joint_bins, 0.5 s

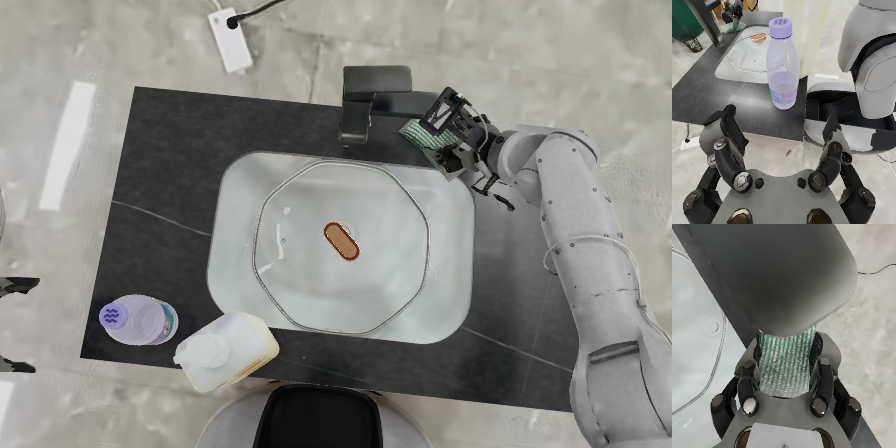R joints -35 -68 40 -43 -65 -41 18, 600 -142 20, 43 57 -70, 85 -52 9, 69. L joints 99 -5 -54 -73 92 -35 83, 211 407 143, 17 -92 -34, -98 -17 -1, 106. Camera 231 -4 900, 21 2 -98, 11 -99 0

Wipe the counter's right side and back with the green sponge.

136 125 110 135 137 131 122 124 128 128 128 128 128 128 128 225
